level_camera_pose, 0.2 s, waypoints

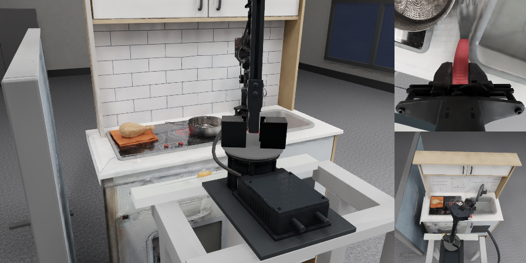R 128 291 810, 2 100 -5, 73 2 68, 22. Camera 391, 0 36 93, 100 0 0
R532573452502600495573502568022

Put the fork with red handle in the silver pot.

R532567454496600497563505577000
